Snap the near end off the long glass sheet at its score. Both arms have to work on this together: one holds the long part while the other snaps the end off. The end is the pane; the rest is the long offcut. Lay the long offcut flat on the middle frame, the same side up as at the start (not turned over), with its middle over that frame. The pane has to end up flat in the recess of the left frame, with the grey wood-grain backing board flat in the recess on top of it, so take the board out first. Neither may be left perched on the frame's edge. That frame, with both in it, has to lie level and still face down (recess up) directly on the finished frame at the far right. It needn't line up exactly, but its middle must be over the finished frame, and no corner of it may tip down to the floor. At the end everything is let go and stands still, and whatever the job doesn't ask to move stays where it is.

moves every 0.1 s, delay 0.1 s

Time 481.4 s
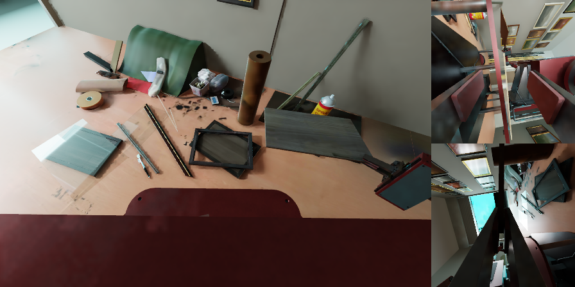C556 R611613315428509569496598483005e694549218 L421641255597486522489401488055e312585258 E500556

L492497474494489500500e497502471
L491497475494490501500e497500472
L490497476495491502500e497496475
L489496478496491503500e498495478
L490496480495492503500e498494480
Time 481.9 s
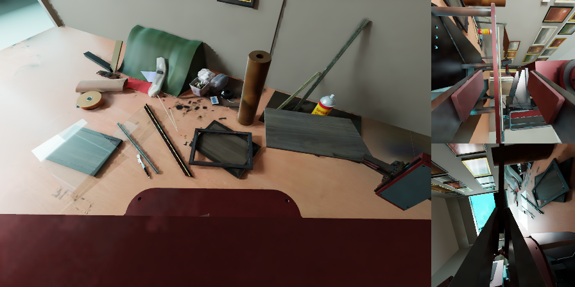C556 R611613315428509569496598483005e694549218 L416639242590490543492400495055e310586241 E500556

L491496482495494503500e498493483
L492496483497495503500e498493486
L493497486497495503500e499494488
L494497489497496503500e499494491
L495497492498498502500e499495494
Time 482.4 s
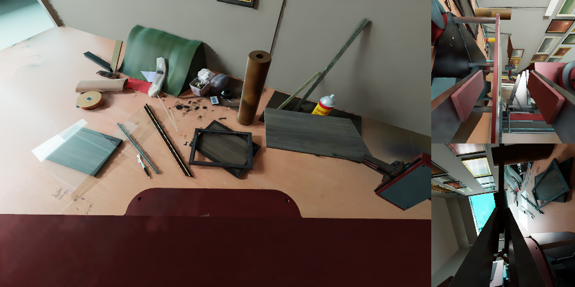C556 R611613315428509569496598483005e694549218 L411637233584498554498400500055e309583233 E500556

L497498495e500497497
L499499498e500500499
hold
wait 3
L501500506500502500500
L502500512500503500500
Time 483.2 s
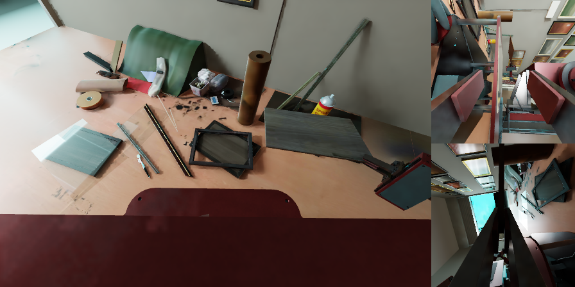C556 R611613315428509569496598483005e694549218 L410637232584500555499400502055e309582232 E500556

L502500513501504501500
L502500513501505500500
L502500514500505500500
L502500514500504501500
L501500508
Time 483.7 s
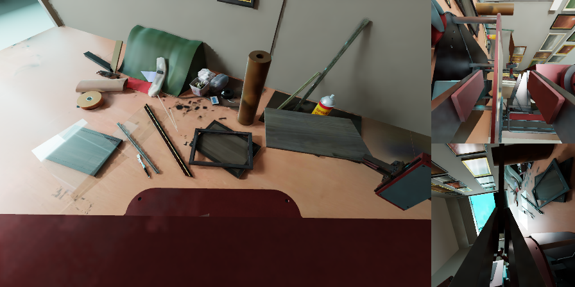C556 R611613315428509569496598483005e694549218 L411637239588500548499400502055e308578237 E500556

L501500508500503500500
L502500512500504500500
L502500513501504500500
L501500513501505500500
L501500512501504500500
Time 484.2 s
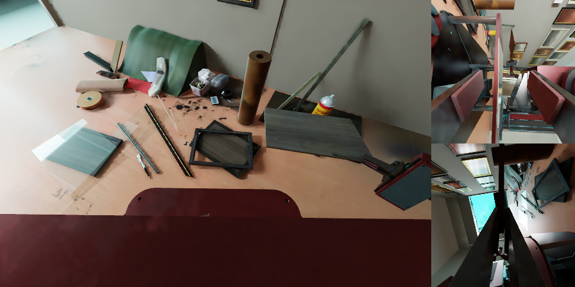C556 R611613315428509569496598483005e694549218 L412637245591500542499400502055e307574240 E500556

L501500511500503500500
L502500510500503500500e500496509
L502500508500503501494e500496509
L501500509501503500494
L501500508501503500500
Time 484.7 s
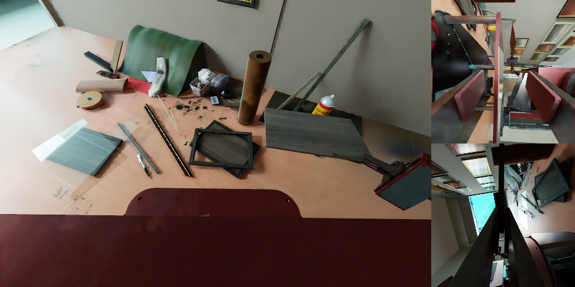C556 R611613315428509569496598483005e694549218 L413638250593500536500400502051e307571243 E500556

L501500507
L501500506500502500500
L501500505
L500500505
L500500504500502500500
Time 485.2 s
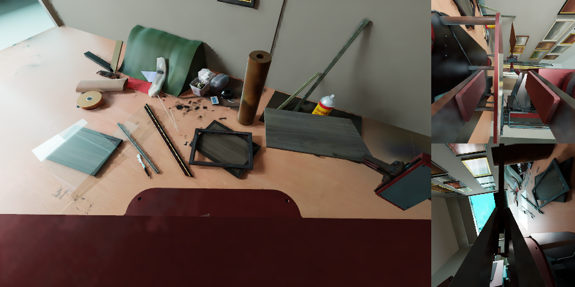C556 R611613315428509569496598483005e694549218 L413638254594500533500400501050e307570244 E500556

L501500503
L501499504
L500499503
L500500503500501500500
L500500503e500499507
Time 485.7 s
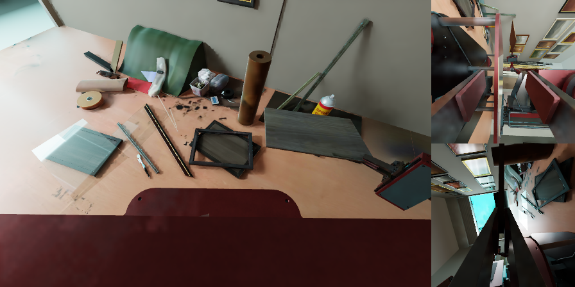C556 R611613315428509569496598483005e694549218 L414638256595500531499400501050e307570245 E500556

L500500503500502500500e500499507
L501499505
L501500503
L500500503500501500500
L500500503
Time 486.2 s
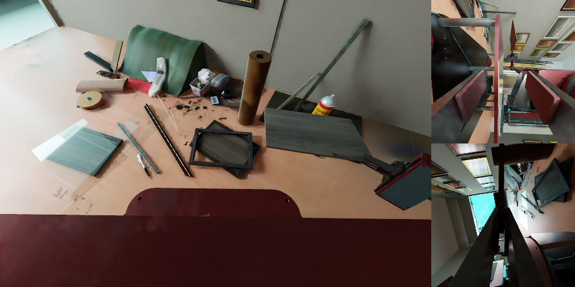C556 R611613315428509569496598483005e694549218 L413638257596500529500400501050e307569246 E500556

L501500503
L501500502500501501500
hold
Le500500505
Le500501505
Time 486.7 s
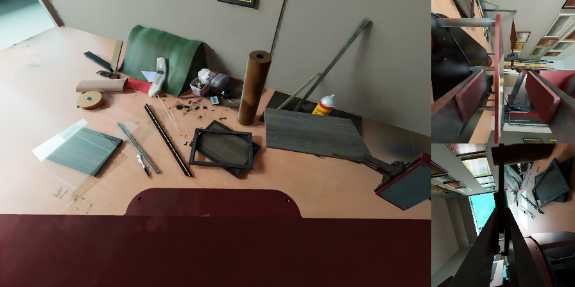C556 R611613315428509569496598483005e694549218 L414638258596501527501400501050e307569247 E500556

hold
hold
hold
hold
hold
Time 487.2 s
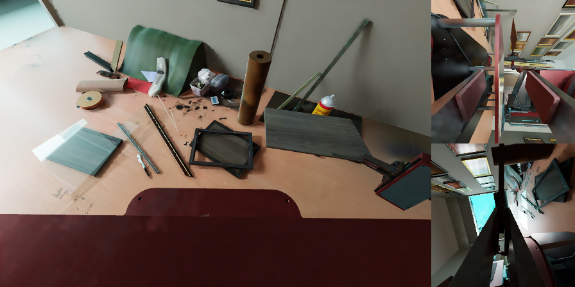C556 R611613315428509569496598483005e694549218 L414638259596501527501400501050e307568248 E500556

hold
hold
L505500502500501499484
L511500504500502499484
L513501504500502500495
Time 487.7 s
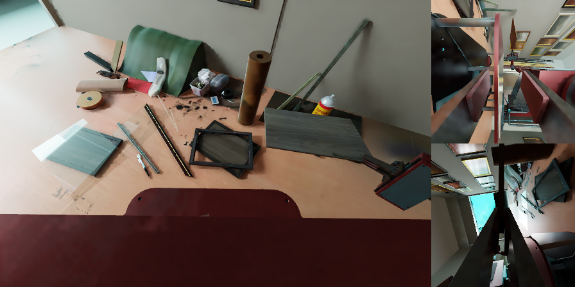C556 R611613315428509569496598483005e694549218 L415638259596500526500400501037e307569248 E500556

L513501505500502500500
L510500504
L509499503500501500495
L511499503500501500495e502505511
L507501501500500500488e502505512
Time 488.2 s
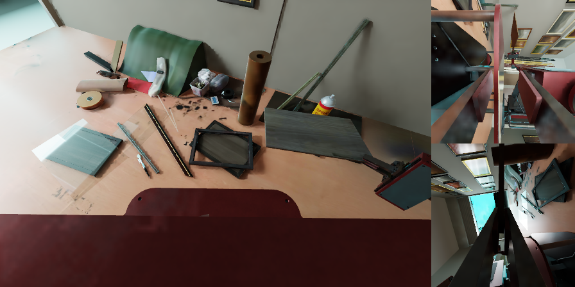C556 R611613315428509569496598483005e694549218 L421639261597501524500400501031e308572250 E500556

L502502501500500500489
L500502501500500500487
L500502501500500500489
L500503500500500500486
L500502499500500500488e502503509
